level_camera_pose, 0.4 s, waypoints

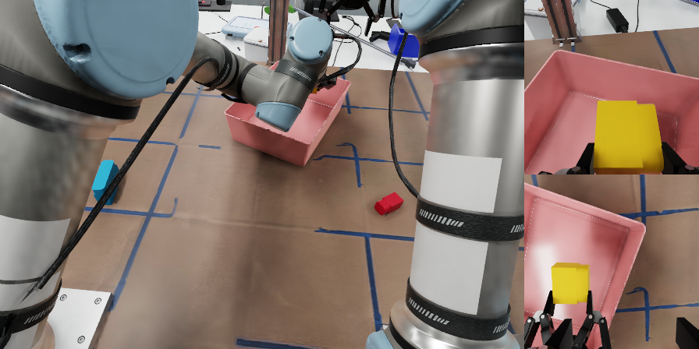R 212 342 773, -2 99 -12, 99 -1 -17, 88. L 132 471 753, 14 71 69, 98 0 -19, 56. Camera 611, 2 74 67, 100 -2 0
R553586443498599488599499483088 L533618438514571569598500481056

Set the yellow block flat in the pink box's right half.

R534605449496598482598500481088 L533618438514571569598500481017
